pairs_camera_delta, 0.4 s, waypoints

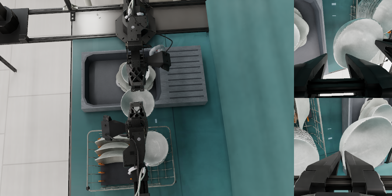R -33 79 1045, -2 -13 99, -6 -99 -13, 3. L -36 -50 1057, 2 59 81, 5 80 -59, 33. Camera 1275, 0 -29 -96

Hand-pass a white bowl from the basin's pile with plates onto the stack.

R: position x=+9 y=+26 z=-13 rotation rx=+0.4 ry=+0.8 rz=+0.4 grip=-3 | L: position x=-12 y=-50 z=+6 rotation rx=+0.8 ry=-1.6 rz=-5.4 grip=+2
